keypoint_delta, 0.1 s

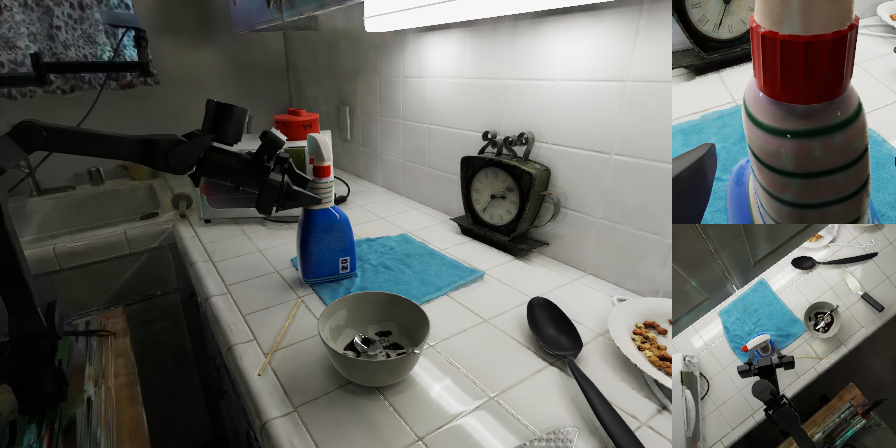R -49 217 669, 93 36 3, 3 1 -100, 70. Camera 388, -2 38 92, 100 5 0

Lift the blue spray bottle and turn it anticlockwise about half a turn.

R504501500502500459499500538
